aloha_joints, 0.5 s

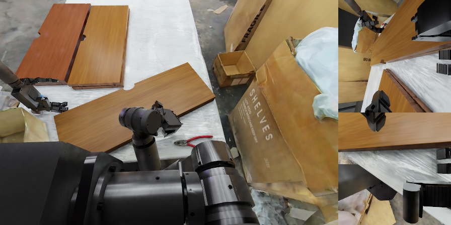R joints -110 125 -152 132 77 118 41, 274 -263 95, -14 61 -78, 16 79 59, 121, tips -61 -29 152, -100 -166 147, -77 -187 143, -6 -90 62. L joints -26 77 -134 67 -138 -78 42, 469 253 123, 46 -86 -20, -57 -12 -81, 121, tips -61 51 146, -91 186 128, -70 213 122, -11 105 32. Camera 27 -297 758, 44 -4 -90, -4 -100 2
[-0.462, 1.347, -2.331, 1.171, -2.414, -1.353, 0.729, 0.94, -0.061, 0.051, 0.146, -0.091, 0.186, 0.128, -0.070, 0.213, 0.122, -0.011, 0.105, 0.032, -1.911, 2.190, -2.657, 2.312, 1.352, 2.063, 0.717, 0.98, -0.061, -0.029, 0.152, -0.100, -0.166, 0.147, -0.077, -0.187, 0.143, -0.006, -0.090, 0.062]

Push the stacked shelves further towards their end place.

[-0.451, 1.350, -2.329, 1.171, -2.408, -1.343, 0.728, 0.96, -0.061, 0.051, 0.145, -0.091, 0.186, 0.128, -0.070, 0.212, 0.122, -0.011, 0.105, 0.032, -1.912, 2.190, -2.649, 2.307, 1.361, 2.057, 0.724, 1.00, -0.061, -0.029, 0.152, -0.100, -0.166, 0.147, -0.077, -0.187, 0.143, -0.006, -0.089, 0.062]
